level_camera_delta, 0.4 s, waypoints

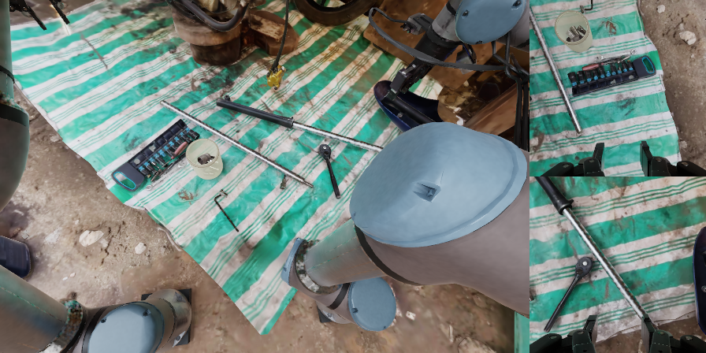R 419 440 487, 0 100 0, 84 0 54, 48. L -448 315 511, -1 100 1, -80 0 -60, 40. Camera 766, 6 91 42, 100 -7 0

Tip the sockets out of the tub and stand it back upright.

R499500500500500500501 L594631480469514481499
